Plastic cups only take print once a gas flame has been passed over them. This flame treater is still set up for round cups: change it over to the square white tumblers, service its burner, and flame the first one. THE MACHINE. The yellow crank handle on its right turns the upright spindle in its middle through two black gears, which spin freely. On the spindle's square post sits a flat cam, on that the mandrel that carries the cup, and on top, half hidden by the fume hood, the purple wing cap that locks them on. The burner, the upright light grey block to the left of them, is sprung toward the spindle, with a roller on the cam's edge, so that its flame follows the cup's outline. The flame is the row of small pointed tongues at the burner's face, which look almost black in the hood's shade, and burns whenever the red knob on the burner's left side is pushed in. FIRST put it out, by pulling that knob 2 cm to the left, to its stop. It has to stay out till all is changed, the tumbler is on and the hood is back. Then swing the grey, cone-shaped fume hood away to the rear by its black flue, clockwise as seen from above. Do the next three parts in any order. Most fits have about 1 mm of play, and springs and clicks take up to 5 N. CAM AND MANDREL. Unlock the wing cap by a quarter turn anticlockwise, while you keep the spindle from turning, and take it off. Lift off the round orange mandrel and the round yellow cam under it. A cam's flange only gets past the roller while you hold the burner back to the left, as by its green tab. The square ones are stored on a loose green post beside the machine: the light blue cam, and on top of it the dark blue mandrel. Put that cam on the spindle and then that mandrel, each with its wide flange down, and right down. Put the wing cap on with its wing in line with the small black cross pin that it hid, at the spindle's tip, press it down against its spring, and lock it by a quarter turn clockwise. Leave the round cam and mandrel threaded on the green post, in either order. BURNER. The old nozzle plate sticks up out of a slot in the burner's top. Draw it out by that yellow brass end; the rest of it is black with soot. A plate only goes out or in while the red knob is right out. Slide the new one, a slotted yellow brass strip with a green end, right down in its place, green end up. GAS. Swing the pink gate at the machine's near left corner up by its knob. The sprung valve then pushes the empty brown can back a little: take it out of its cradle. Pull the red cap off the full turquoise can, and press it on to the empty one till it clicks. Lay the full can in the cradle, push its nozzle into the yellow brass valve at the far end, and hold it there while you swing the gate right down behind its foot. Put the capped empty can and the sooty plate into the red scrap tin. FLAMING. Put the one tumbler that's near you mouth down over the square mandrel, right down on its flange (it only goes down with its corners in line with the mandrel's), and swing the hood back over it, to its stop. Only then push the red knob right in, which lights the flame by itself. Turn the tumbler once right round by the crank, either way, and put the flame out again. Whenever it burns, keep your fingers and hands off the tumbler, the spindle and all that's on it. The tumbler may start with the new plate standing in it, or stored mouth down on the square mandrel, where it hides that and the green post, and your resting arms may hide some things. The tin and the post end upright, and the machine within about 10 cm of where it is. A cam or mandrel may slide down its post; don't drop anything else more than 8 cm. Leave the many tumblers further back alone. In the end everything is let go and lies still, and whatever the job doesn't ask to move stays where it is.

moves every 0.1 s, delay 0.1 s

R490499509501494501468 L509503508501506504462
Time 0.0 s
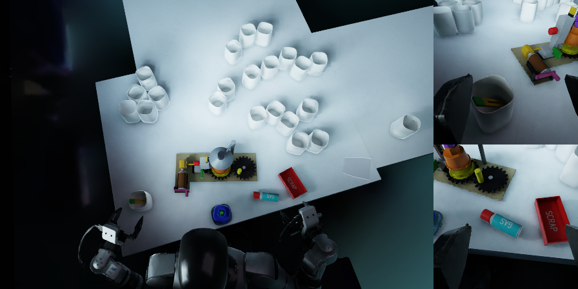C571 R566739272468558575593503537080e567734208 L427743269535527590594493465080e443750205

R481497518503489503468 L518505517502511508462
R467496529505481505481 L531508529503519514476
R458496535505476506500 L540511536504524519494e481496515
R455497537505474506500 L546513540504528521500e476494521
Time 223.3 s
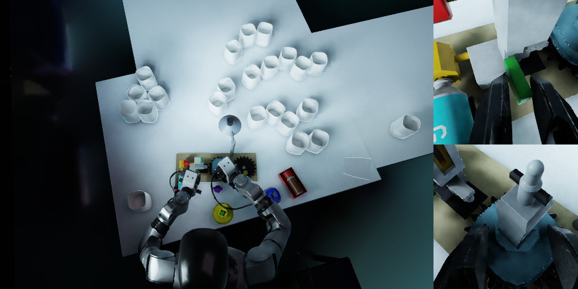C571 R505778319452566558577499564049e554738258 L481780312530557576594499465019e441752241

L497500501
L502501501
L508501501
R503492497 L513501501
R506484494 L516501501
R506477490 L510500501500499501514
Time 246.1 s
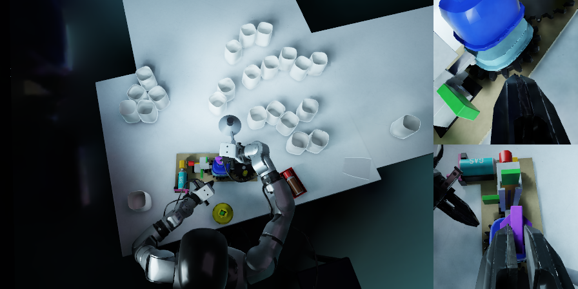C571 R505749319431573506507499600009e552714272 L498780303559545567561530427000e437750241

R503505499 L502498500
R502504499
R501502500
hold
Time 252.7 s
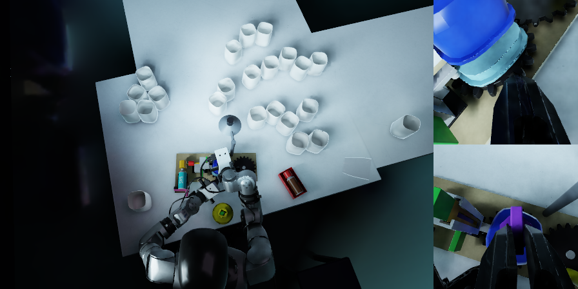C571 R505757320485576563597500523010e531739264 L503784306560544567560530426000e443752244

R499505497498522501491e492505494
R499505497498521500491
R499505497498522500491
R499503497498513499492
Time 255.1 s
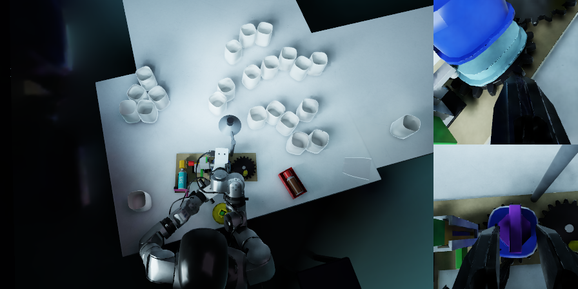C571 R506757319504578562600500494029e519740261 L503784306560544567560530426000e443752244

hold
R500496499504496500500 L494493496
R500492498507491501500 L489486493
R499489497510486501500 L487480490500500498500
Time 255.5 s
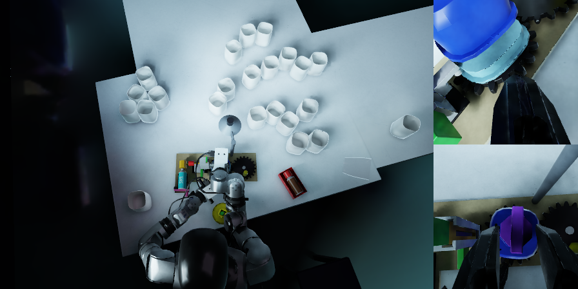C571 R506755319501576565600501497029e520740261 L500782305558545568560532427000e440751243

R499489496510484501500 L489479488498500496500
R499489495510484502500 L487479488497499494500
R499490493510483504500 L486480488495499493500
R500490490511482507500 L479477486493498491500
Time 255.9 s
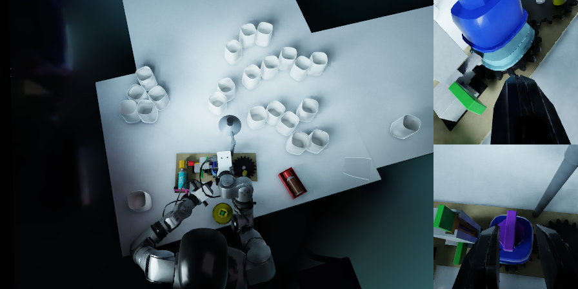C571 R507751318487567573599502515029e529743259 L495776301559544568563528427000e433748238

R502489488511481509500 L473473484491497489500
R505488485513478512500e559505477 L463468482489496487500
R508486483515476515500e570500466 L458464482488497487500
R504484482516477521500 L453463486490500490540
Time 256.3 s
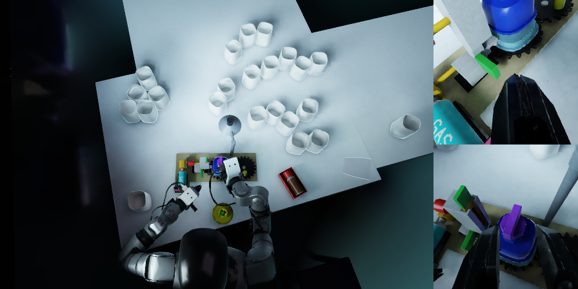C571 R511749313462555575591509540029e545745253 L481769294560548565569511428000e425740230

R497479482516477526500 L453465490492502492540e478463474
R499479485514482529540 L444474495493506498540e484463479
R499480486512484530540 L435479498494509502540
R500481489509487532536 L430482502496510507536
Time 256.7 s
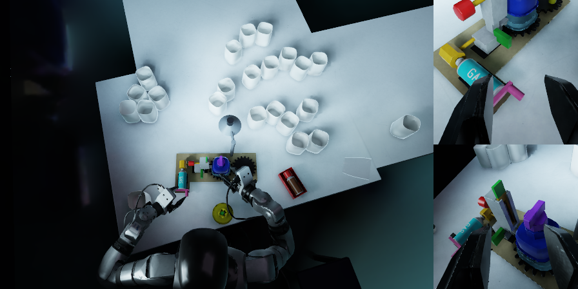C571 R508746306431531566572529562053e558746240 L465762289564553555565500424051e418728222

R502484490506490532517 L433483503497510506521
R501487489504491532506 L438486502498509507507
R500490489503491532500 L440490501497508507500
R499491488502491532500 L446493499497508508500
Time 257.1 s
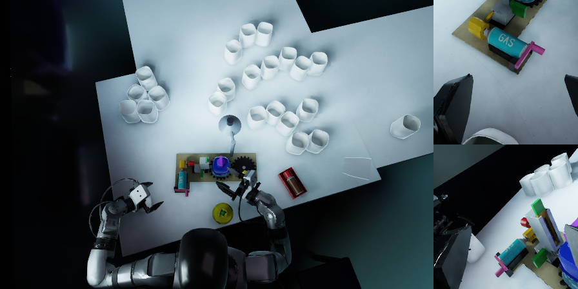C571 R505740300415492553542552575079e554749233 L441757288567561542553500415080e415719223

R497493487500490532500 L449495498497508508500
R498494487500491529500 L454501492495509510500
R498496488500492526500 L458504489494510511500
R501499493500496516500 L464510485493513514500
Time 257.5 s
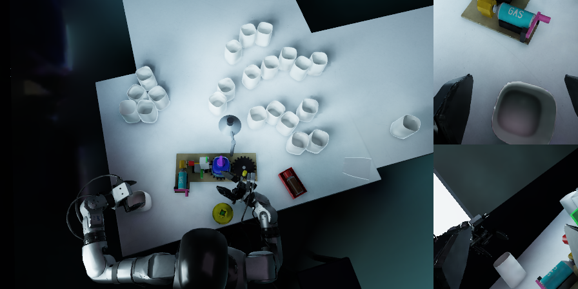C571 R502737296417464543513561578079e549752231 L428756288566568533544502410080e415718229

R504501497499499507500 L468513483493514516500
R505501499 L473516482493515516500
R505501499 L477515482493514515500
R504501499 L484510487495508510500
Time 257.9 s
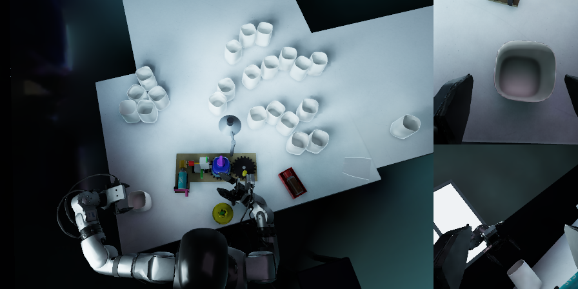C571 R502736295420456540505562578079e547753231 L420759284558580518526502403080e416719234

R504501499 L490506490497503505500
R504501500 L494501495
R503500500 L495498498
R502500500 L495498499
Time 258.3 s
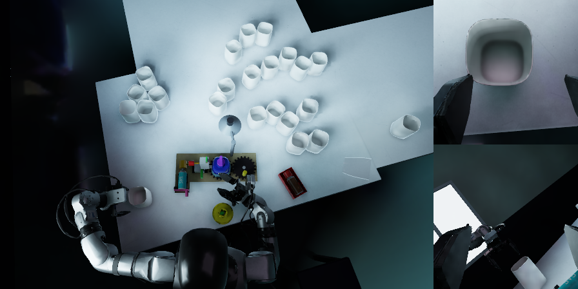C571 R502736295420456541505563578079e547753231 L418762281554583511519500402080e416718236

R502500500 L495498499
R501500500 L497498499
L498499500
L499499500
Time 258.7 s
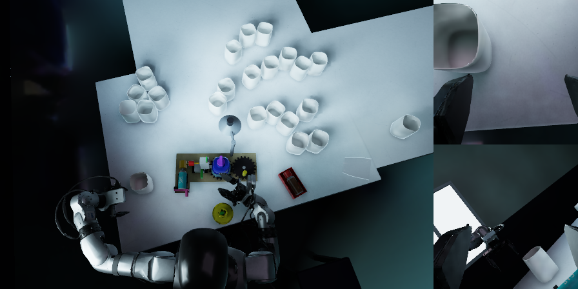C571 R503736295420456541505563578079e547753230 L417761281553584511521500402080e416718235

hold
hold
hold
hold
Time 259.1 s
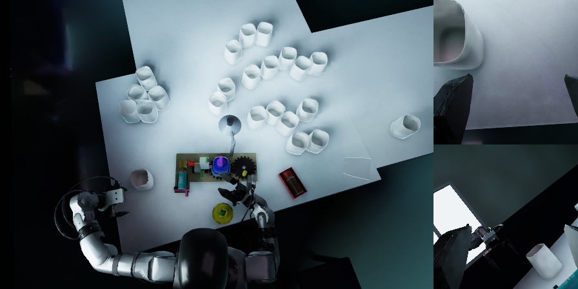C571 R503737295420456541505563578079e547753230 L416761281553584512521500402080e416718236

L502497511499500504500
L503495522498499508500
L502497528496498512500
L501503527494498513500
L500508527494498514500
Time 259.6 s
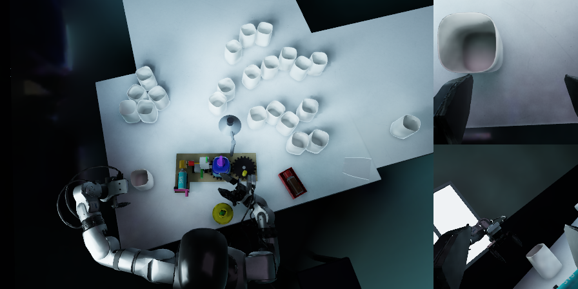C571 R503737295420456541505563578079e547753230 L418757292545588513521504402080e418717243

L498512528493497515500
L498515525493497514500
L497514523494497514500
L495511511496498510500
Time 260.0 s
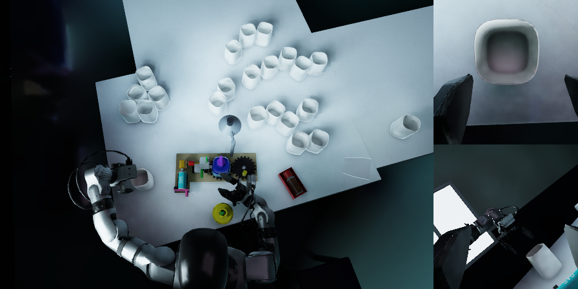C571 R503737295420456541505563578079e547753230 L419760303532594509522502402080e422718253

L496508503497499506500
L496503499498500503500
L498501500
hold
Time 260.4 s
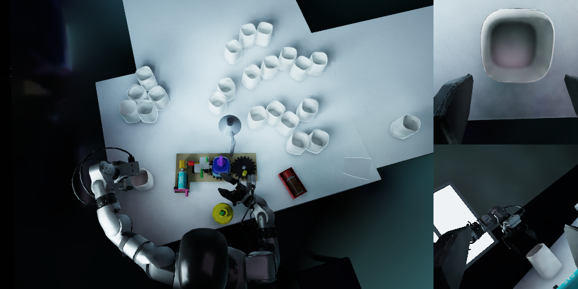C571 R503737295420456541505563578079e547753230 L418762303528596507524500403080e424718256

L501501501
hold
hold
hold
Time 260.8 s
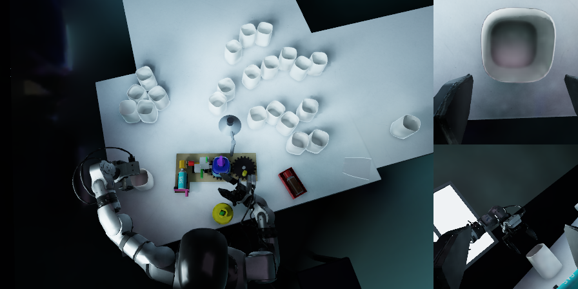C571 R503737295420456541505563578079e547753230 L418762303527596506523500403080e424718257

hold
L502506500
L504511500
L504512500
